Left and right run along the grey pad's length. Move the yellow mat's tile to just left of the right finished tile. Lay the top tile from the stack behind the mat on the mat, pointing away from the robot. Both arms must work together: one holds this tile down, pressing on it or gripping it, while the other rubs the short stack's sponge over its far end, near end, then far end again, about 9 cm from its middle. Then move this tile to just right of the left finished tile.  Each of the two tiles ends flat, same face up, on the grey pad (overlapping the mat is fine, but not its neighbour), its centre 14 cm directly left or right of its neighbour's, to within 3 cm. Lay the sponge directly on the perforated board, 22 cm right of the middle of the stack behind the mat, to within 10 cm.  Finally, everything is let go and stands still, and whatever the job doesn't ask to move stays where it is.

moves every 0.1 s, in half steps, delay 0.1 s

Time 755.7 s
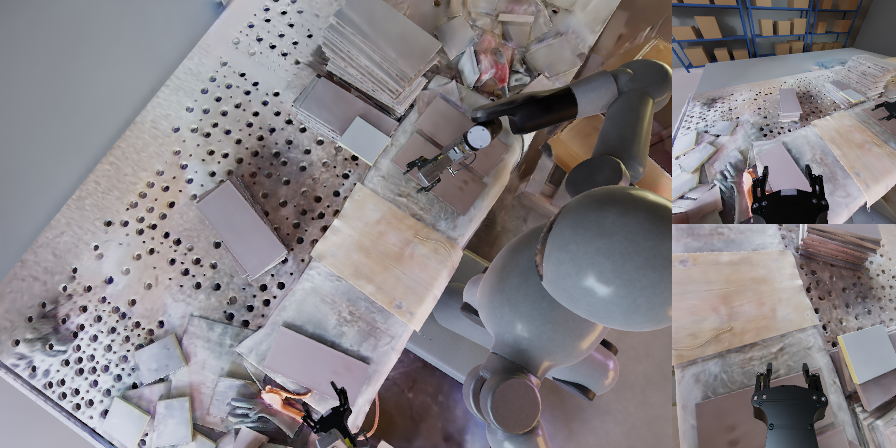C579 R552792336446582479440480578056e662718370 L488747202454560566582499558069e595711142

R474494501521502510495
R471492503522502512495
R474494501519502511500
R474496501521502510495
R472496502522504512495
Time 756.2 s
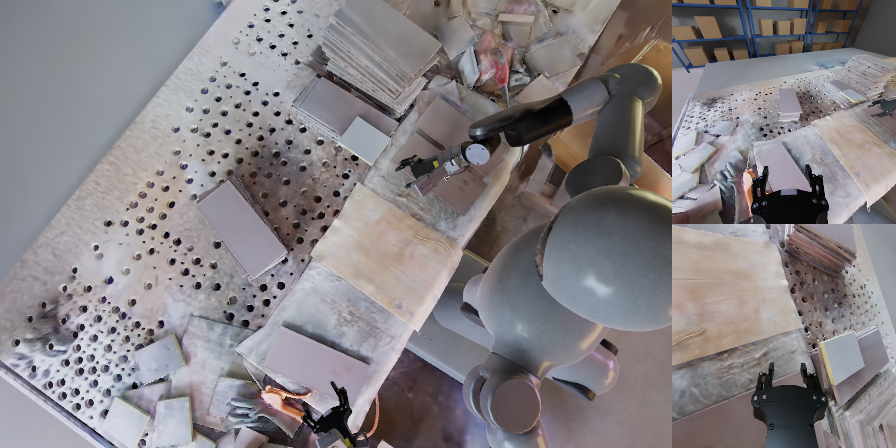C579 R546791339438579498446459573050e658723370 L488747202454560566582499558069e595711142

R473494499521502513500
R477496498521502510500
R478498500523502509500
R478496496521502510500
R488498493512502507500
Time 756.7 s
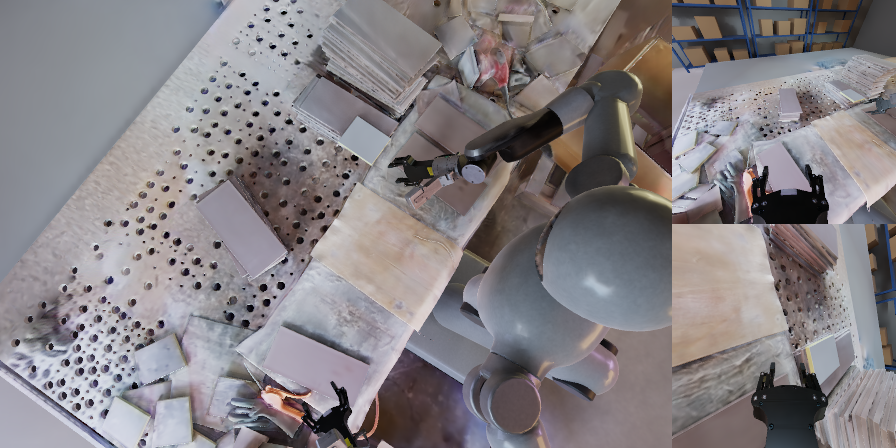C579 R539790342432571516453440564046e653730369 L488747202454560566582499558069e595711142

R491500494512502507495
R487498502521502510495
R486500497521502510500
R489502498520504508500
R490502499521504510500
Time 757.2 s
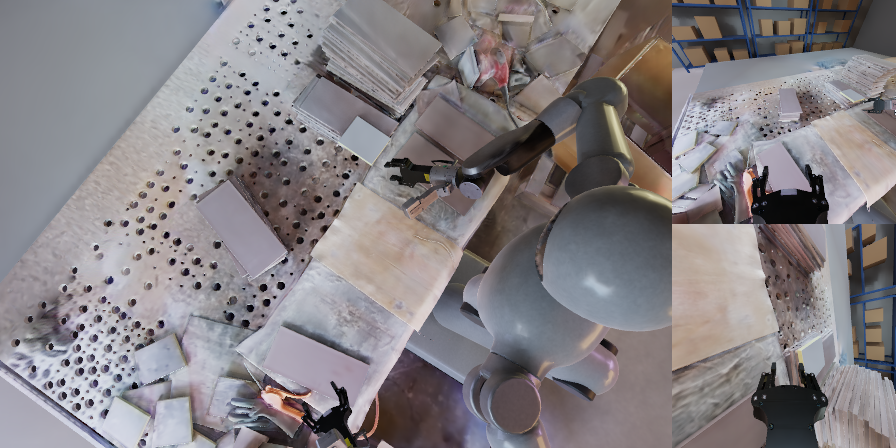C579 R536789343427561530460426554042e649736368 L488747202454560566582499558069e595711142

R491502497518502509500
R495506496511500505500
R494502499513502505500
R492500503517504508500
R491502497518504509500
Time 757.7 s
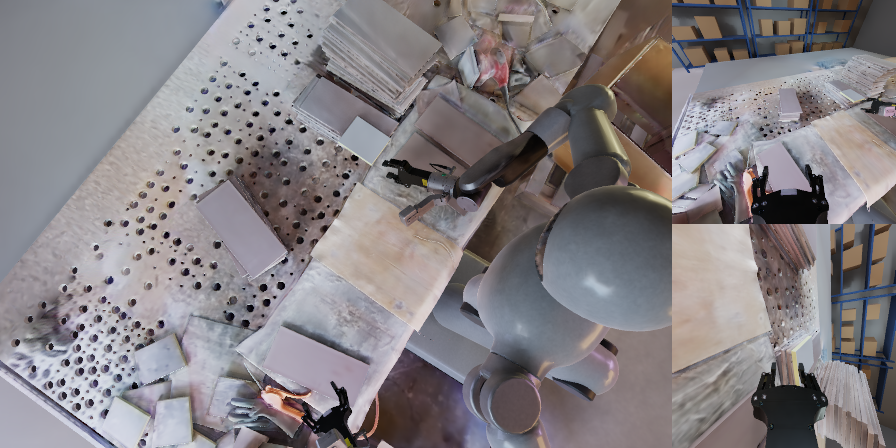C579 R534788344424550541467416542042e646742365 L488747202454560566582499558069e595711142

R494502499513502505500
R498506497514504503500
R494500502519506507500e537580422
R501514497519508507500e529574425
R502516496512506504500e517546450
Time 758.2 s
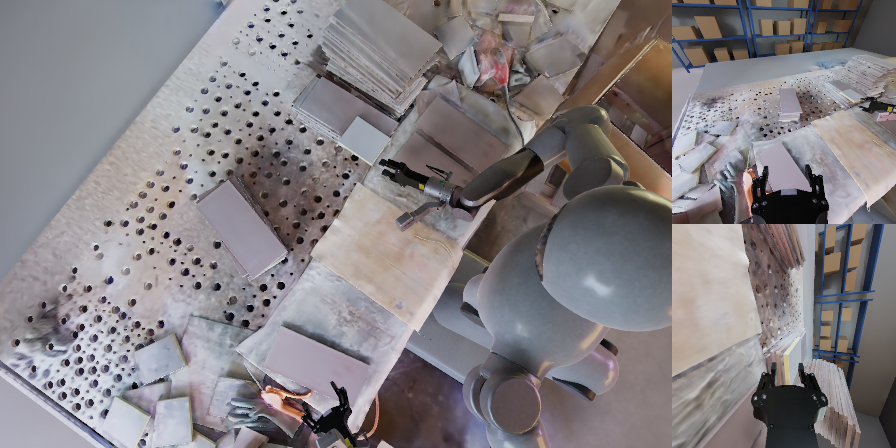C579 R531787345421536549475407527042e648752356 L488747202454560566582499558069e595711142

R501514497512504504500
R495500503517504508500
R492502503520504508500
R494504499512504507500
R498506497e506516477
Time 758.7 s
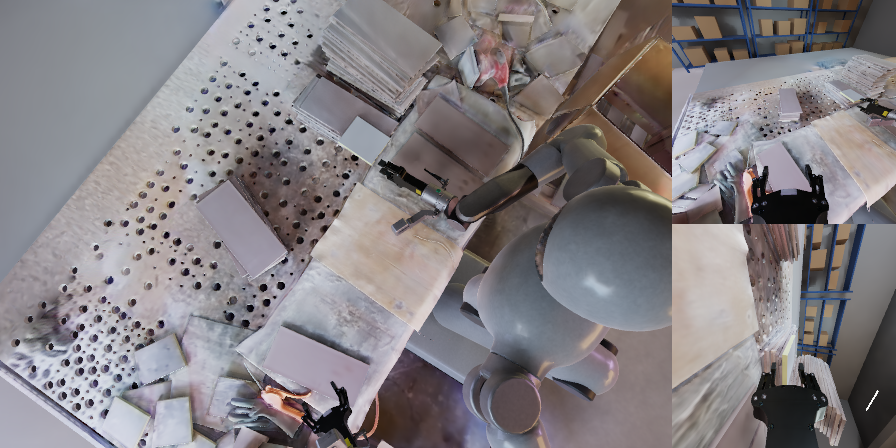C579 R530788346421523557481403514042e650760348 L488747202454560566582499558069e595711142

Re507508486
hold
hold
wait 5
L497500499503498501500e500504500
L488500501509494499500e496514501
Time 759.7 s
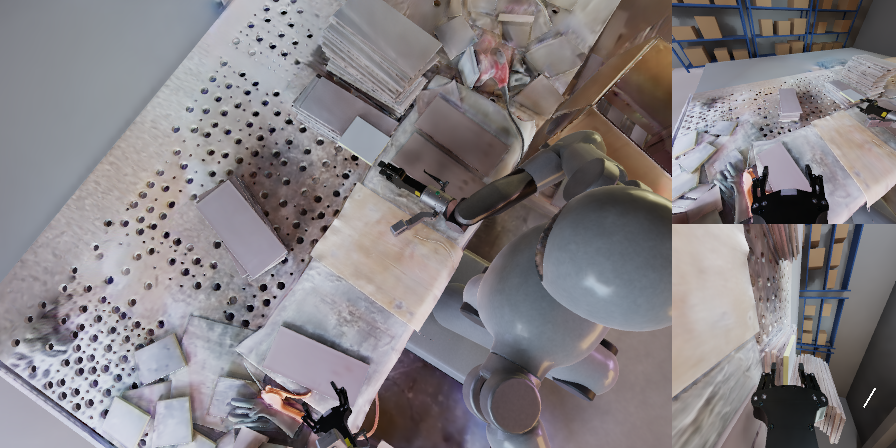C579 R530788346421522557482403514042e650762345 L488747202454560566582499558069e595712142

L475502502519488497500e489528502
L462506504530484494500e482542502
L452510508537480490500e476556504
L445518511543478485500e470566508
L436524516549476484500e460572512
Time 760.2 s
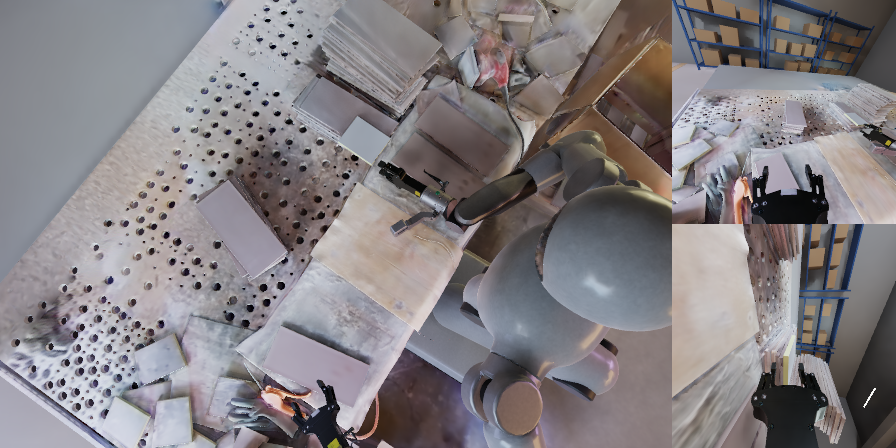C579 R530788346421522557482403514042e650762345 L480749202448547572573480566069e591721143

L431536523550476478500e453576517
L431546537551480473500e442578522
L429552552551484468500e434576527
L431560566546486464500e426572533
L434564581542492462500e421566536
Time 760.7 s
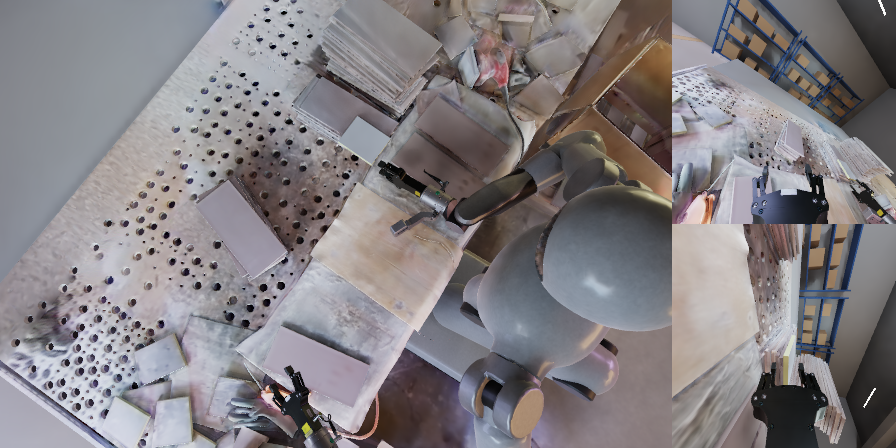C579 R530788346421522557482403514042e650762345 L463760211443527577549436559069e578739148

L441566595538496460500e414556541
L448564605533500459500e412546545
L457558611526506460500e410536546
L464552611519510463500e410526546
L469544605513510465500e414514544
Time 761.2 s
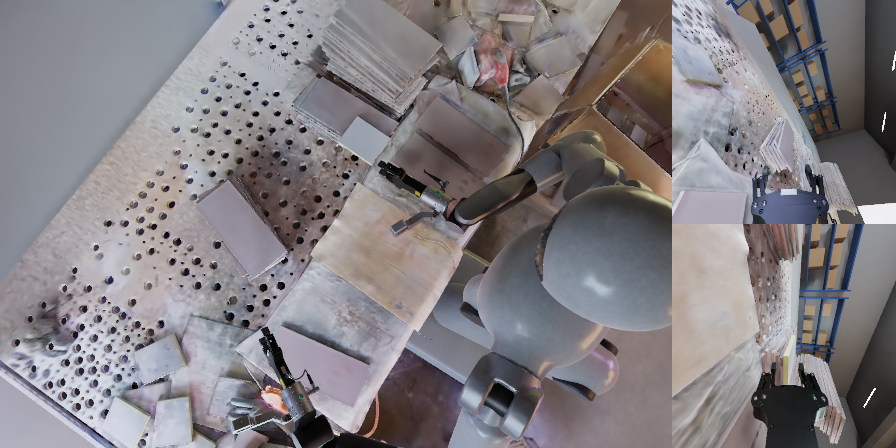C579 R530788346421522557482403514042e650762345 L451777235451524584519409537069e558750158

L475536596508510468500e420506542
L482530584503512472500e425498539
L485524571500512476500e432492536
L485516556498510479500e441488530
L486512543497508485500e452486525
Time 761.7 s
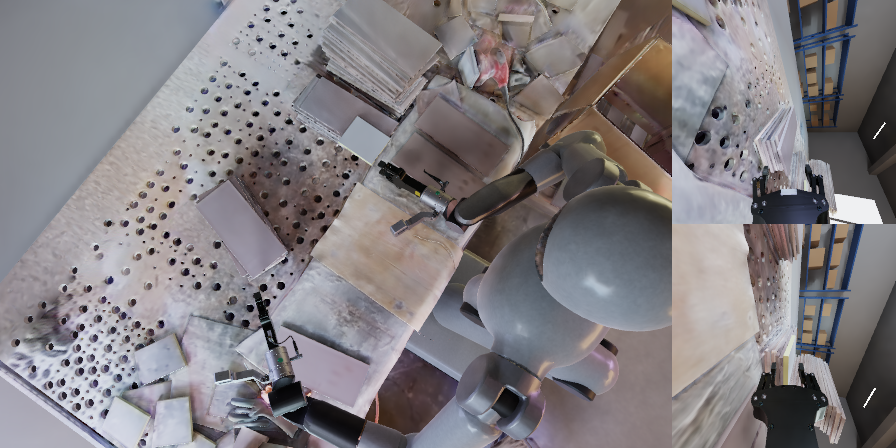C579 R530788346421522557482403514042e650762345 L446787256466531589496405532069e540751167

L488506532497506488500e462488518
L490506521496504491500e473490513
L493502512e484492508
L498500504e494496502
hold
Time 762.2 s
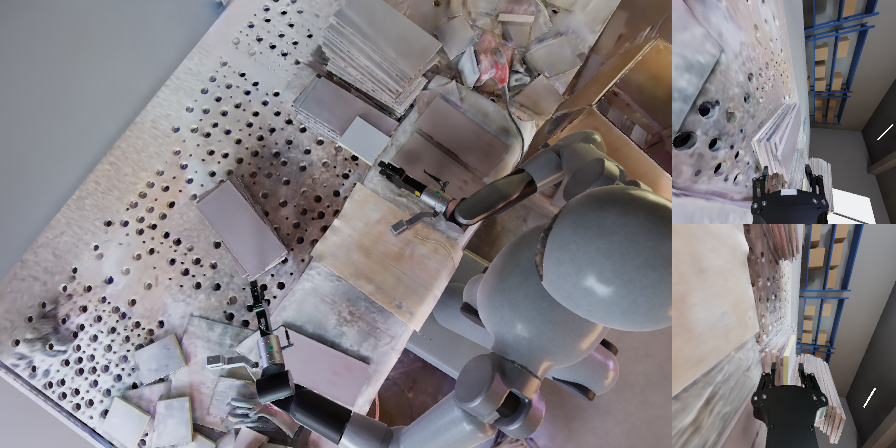C579 R530788346421522557482403514042e650762345 L444789262473536589490407534069e532749171

hold
hold
hold
R493502507 L498506504506510501482
R484504516 L496510508508520502482
R482502517 L490508507507516500488
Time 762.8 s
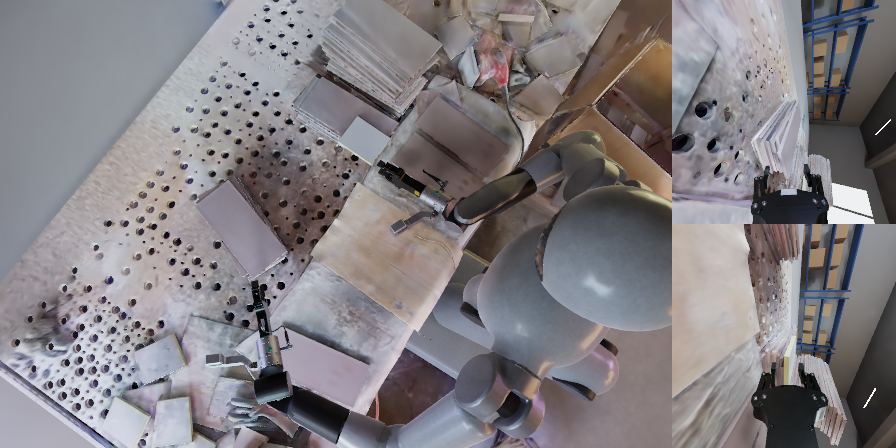C579 R529789346421523557482403514042e650762345 L445790262477534591492406533059e530749173

R481502518e503512479 L488504508510514501478
R479504519e504516473 L492508510511518502480e446474546
R486510519 L492510510510518501486e439466553
R483506518 L490510514503510501500
R479504519 L490510524
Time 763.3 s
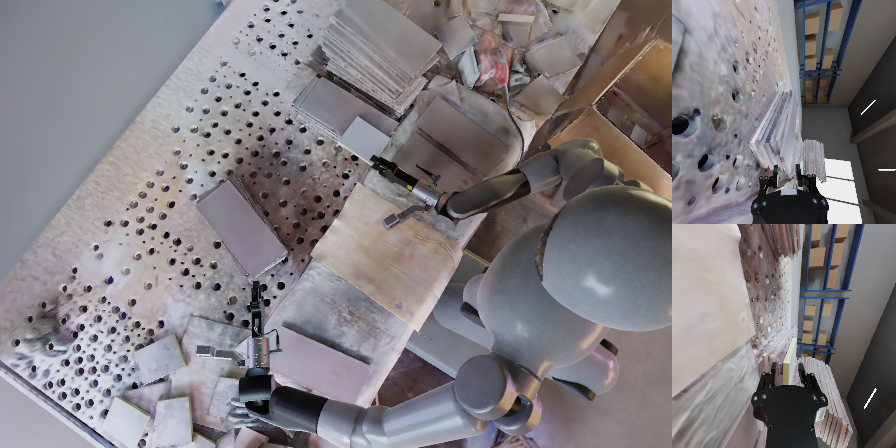C579 R525790351421523557482403514042e649764342 L444792264491526596498404526032e520745184

R483500514e498514479 L499506520
R485500510500500500495e501516473 L498506516
R490508509499502498495 L498506518
R493504507500500500460 L500506524e488492515
R497498502501500502462 L498506526e487490513
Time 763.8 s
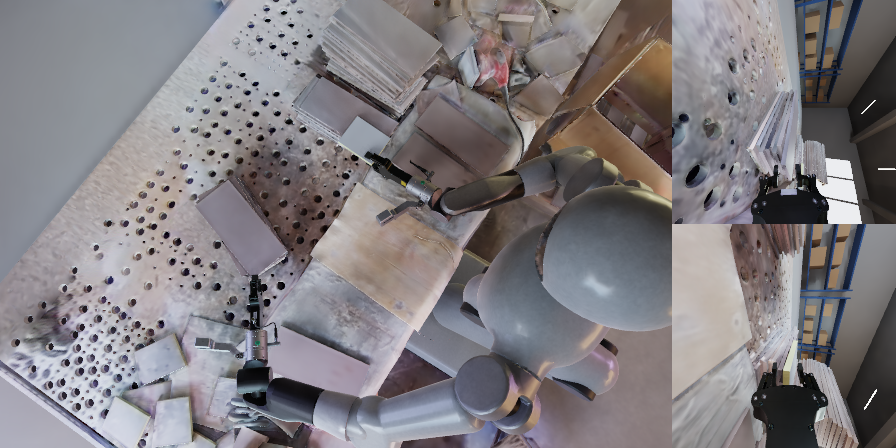C579 R521791354421523557481403514032e648766339 L443794269491526596497403526032e517745189

R499496503501500502474e507508481 L500506517
R501502502499500498488e509510477 L498500516
R504508499496502498488 L500500507500500500468
R504508499497502499489 L499500503500500500468
R503508498 L498500501500500500480
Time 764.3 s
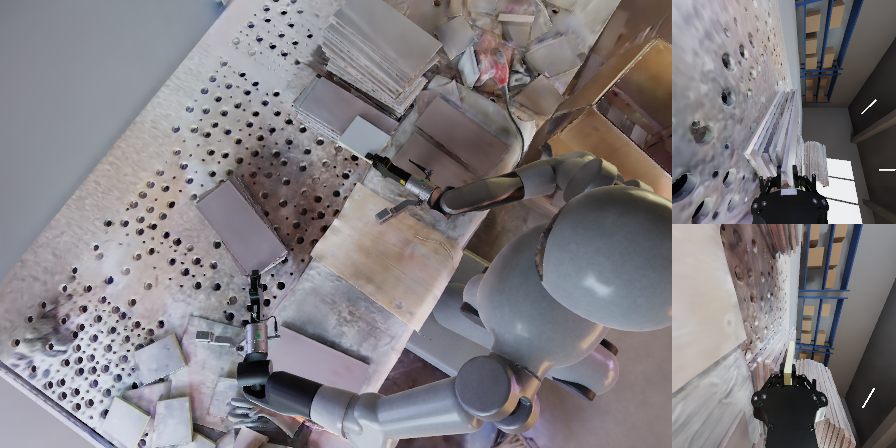C579 R520789354421521558483402513012e649768336 L443795272492526596497404526017e516744191

R501508497 L500500500500500500489
R501508497 L500500500500500500489
R502508499 L500500500500500500489
R502506499
R502506499
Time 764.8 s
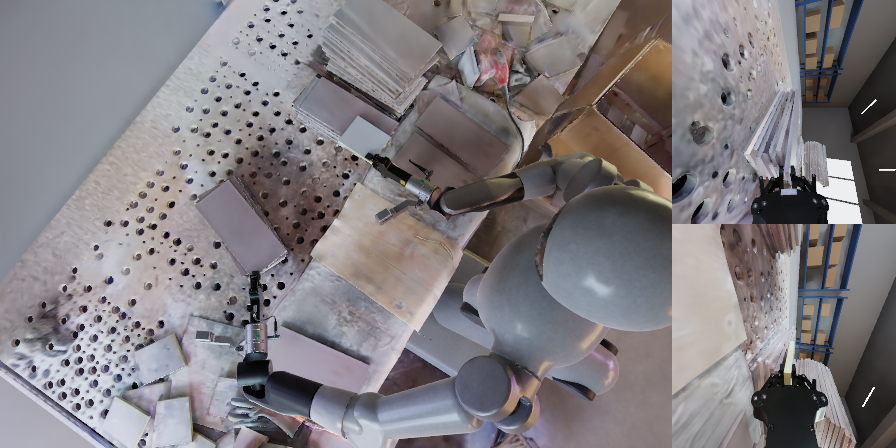C579 R520789354421521558483402513012e649768336 L442795272492526596497404526012e516744191

R502506499
R502506499
R502506499
R502506499
R502494499500500500490 L500488500506500501490
R502480499502500503490 L500474500511500502490
R502470499505500504490 L500470500513500501490
R497466499506500506490 L500474500513500501490
R496460501506498508490e508506483 L500474500513500501490
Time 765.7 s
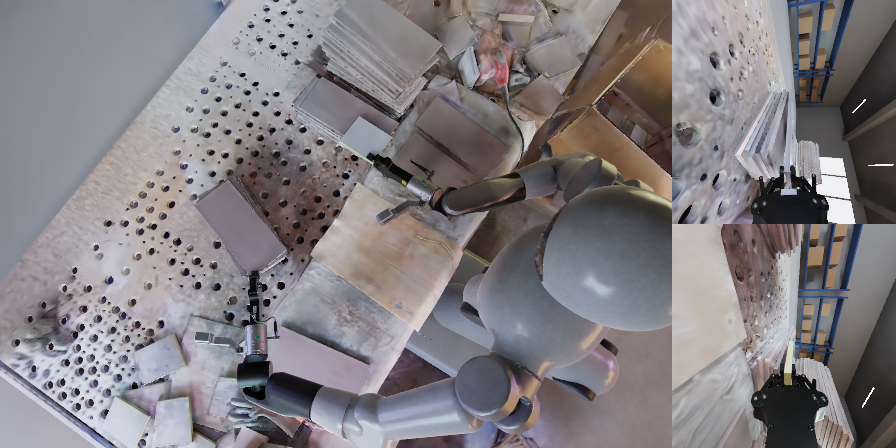C579 R521788354421521558483402512011e649768336 L443790273492519598498402519011e516744190

R497456502507498510490e510508479 L499472498511500502491e493488493
R499458503504502509491 L500470500513500501491e493486493
R496458505507502510491 L499474498508502502492
R495466503506500508491 L497476502508500502492
R495474503504500507491 L497480502506500501492
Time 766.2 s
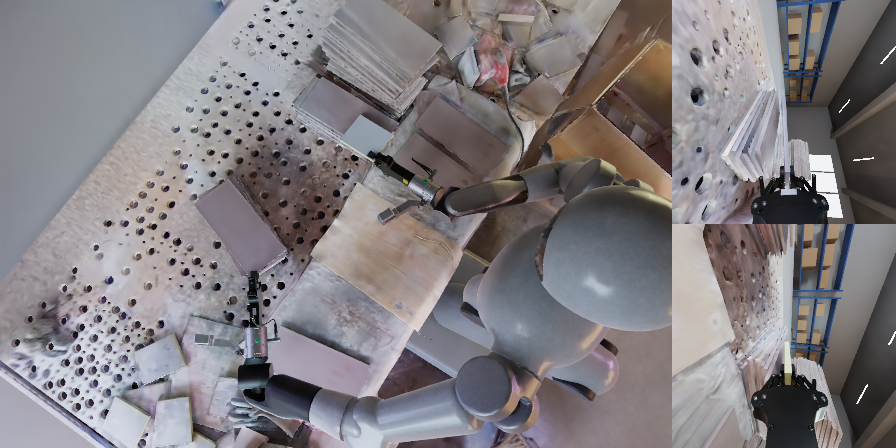C579 R521783353420517558487401510009e651769333 L443785272492510599499401510009e515742189

R496476505503500505491e504508481 L497482502506500501492
R496478505e505510475 L498484501
R499482503 L497490502
R498482504 L498492501
R497484502 L498492501
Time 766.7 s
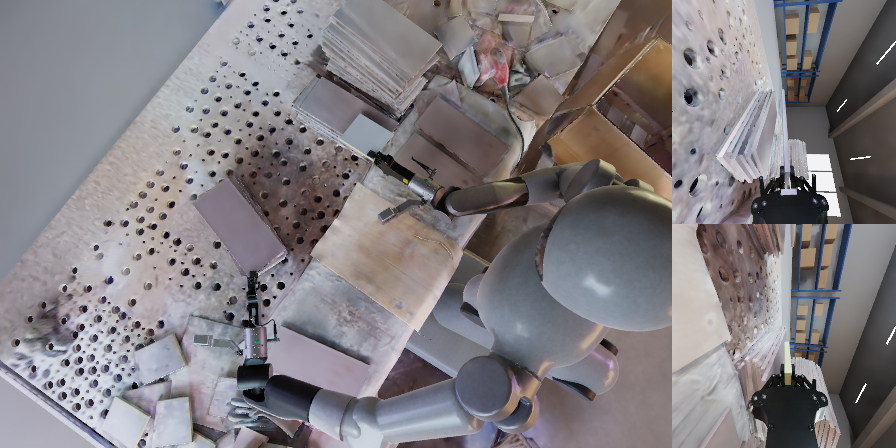C579 R521781354420515558488401509009e651769331 L443783272492509599499400509009e515742189

R498490501 L498490504
R499494503 L498494501
L498494501
L498496501
hold
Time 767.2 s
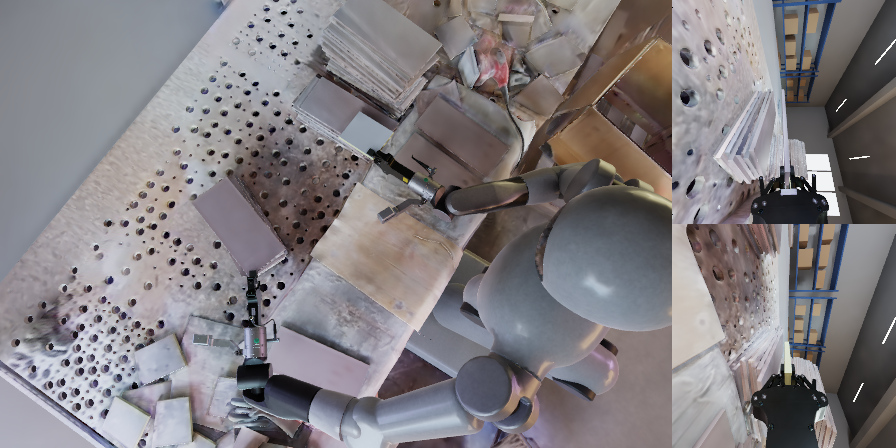C579 R521780354420514558489401508009e651770331 L443782272492508599499400508009e515742189

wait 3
L501500502e502500499
L508498509499502506492e499498496
L518494517499506513492e499494488
L532496522498510516492e499488484
L543498529498512518492e498484479
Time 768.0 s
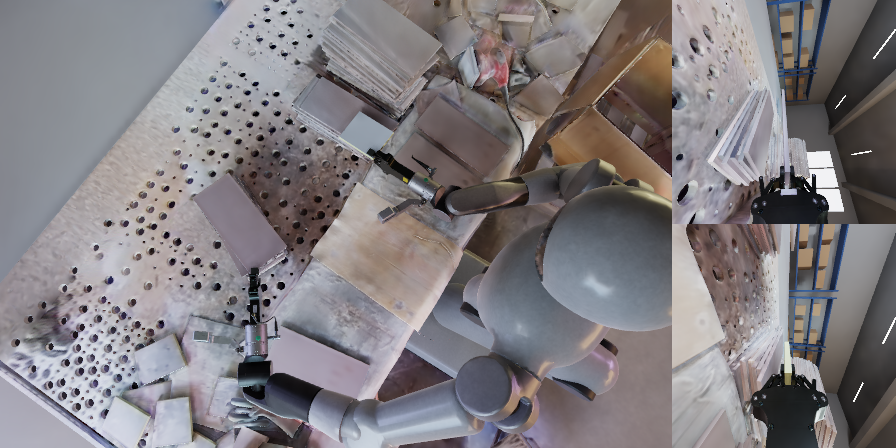C579 R521780354420514558489401508009e651770331 L445781275494507600505400508009e515741188

L558498536499514520492e498480475
L577504535499518520492e499478469
L595510530500518517492e501476466
L611518522502518513492e503472462
L628526510503516508492e503470462
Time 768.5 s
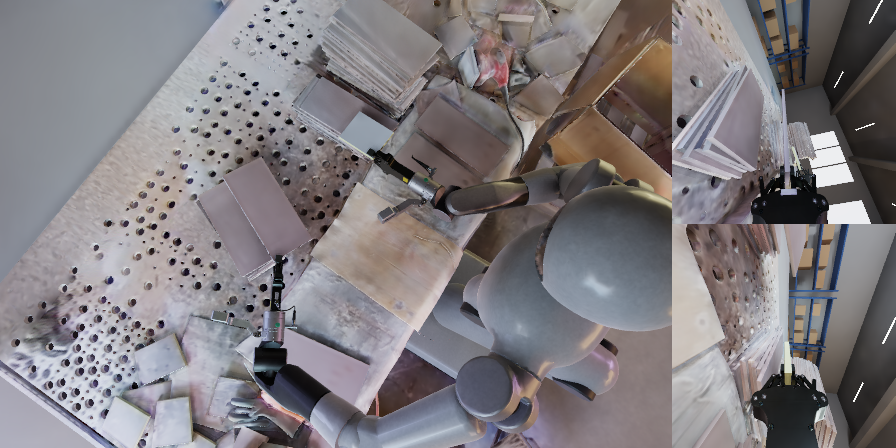C579 R521780354420514558489401508009e651770331 L462782283505507600523403505009e515736181

L641532499504514502492e506468459
L649532484505510497492e508468458
L650530469503506491492e511466459
L648524455503500486492e513464458
L640516447502494482492e514464459
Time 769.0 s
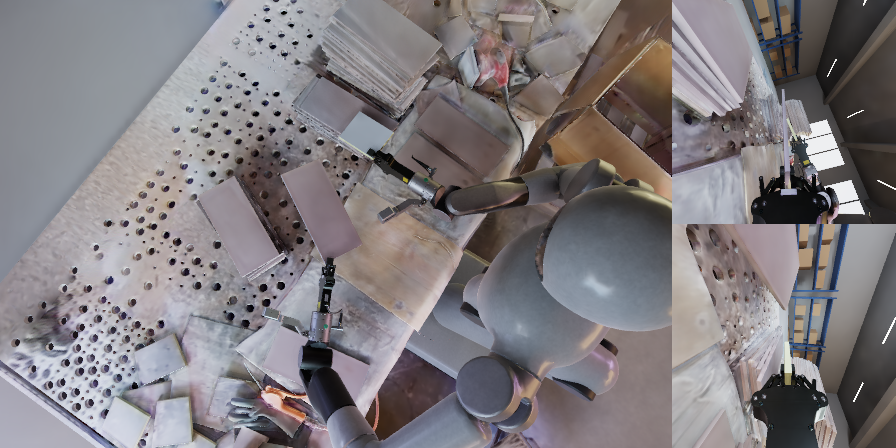C579 R521780354420514558489401508009e651770331 L497788281512502599523403499009e516728171

L631510441500488478492e515464461
L619502437497482478492e516466463
L606494438496480476492e518466466
L591488441494478477492e518470469
L574486445493476478492e517472472
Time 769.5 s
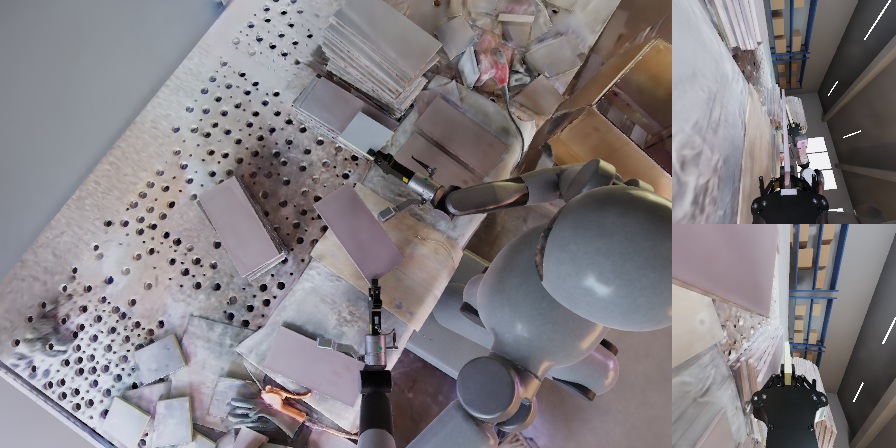C579 R521780354420514558489401508009e651770331 L526789266497502600506400502009e520720162

L561484451492476481492e517474474
L550484459492478484492e515478480
L538486467491482487492e513482484
L528490477493488490492e511484488
L515492487496492493492e507492493
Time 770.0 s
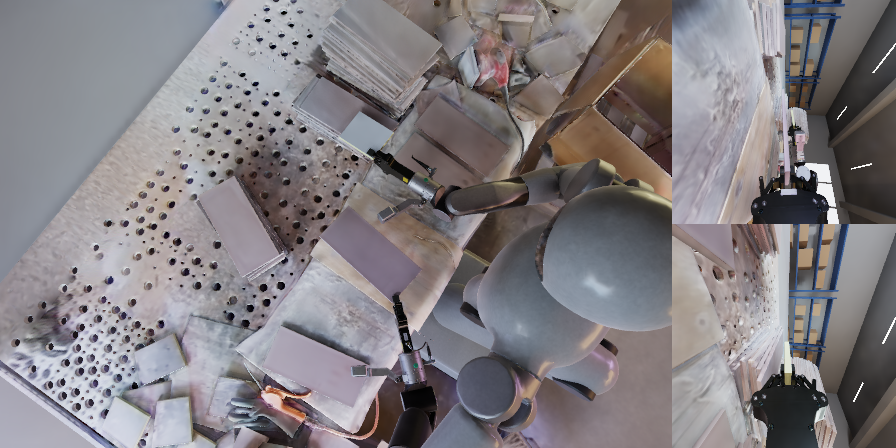C579 R521780354420514558489401508009e651770331 L538786256479510597492401509009e524715157

L510498493e502496496
L506498498
hold
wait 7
R499500491500494500491 L504506502
R499500484501486497491 L505512504500496500492
